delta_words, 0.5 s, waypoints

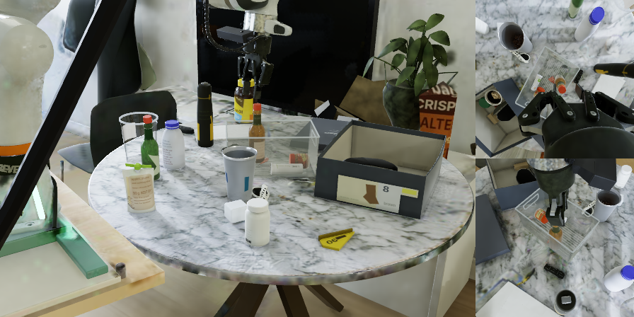R 38 384 1425, -11 99 -9, -53 2 85, 53. Camera 596, 0 38 93, 100 0 0

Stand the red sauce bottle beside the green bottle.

R right 20 away 16 tipaway 1 cw 6 tipleft 1 close 1
